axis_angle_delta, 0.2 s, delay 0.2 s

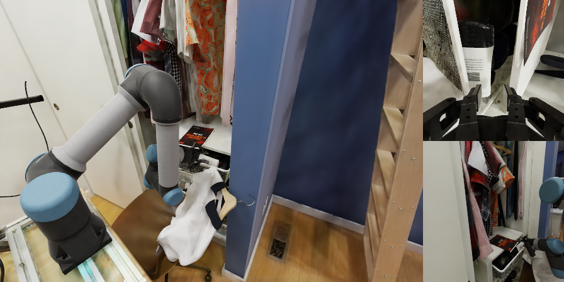R 592 45 -14, 86 -15 -49, 51 15 85, 32. Camera 24 -549 636, 60 57 -56, 68 -73 -1

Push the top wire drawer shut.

position: -2.5 1.2 0.0; rotation: 0.09 -0.95 -0.29 2.4; gripper: 4.0
